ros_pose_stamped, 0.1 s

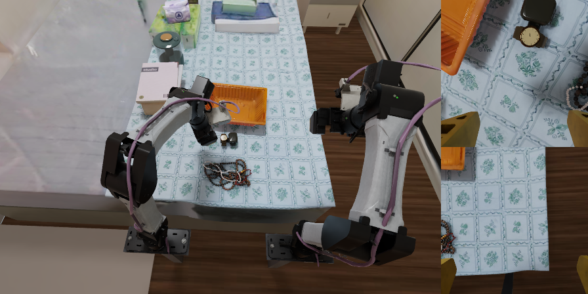R 266 -278 310, 45 0 -89, -1 -100 -1, 94. L 357 93 142, 30 -15 -94, -88 -43 -21, 69. Camera -138 14 843, 52 3 -85, 5 -100 0
right_pose: {position: {x: 0.2660, y: -0.2778, z: 0.3097}, orientation: {x: -0.972, y: 0.005, z: -0.233, w: 0.002}}
right_gripper: {position: 0.0944}
left_pose: {position: {x: 0.3569, y: 0.0933, z: 0.1425}, orientation: {x: -0.829, y: 0.532, z: -0.169, w: 0.015}}
left_gripper: {position: 0.0693}

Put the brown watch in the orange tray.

left_pose: {position: {x: 0.3795, y: 0.0656, z: 0.1314}, orientation: {x: -0.777, y: 0.604, z: -0.177, w: 0.026}}
left_gripper: {position: 0.0680}
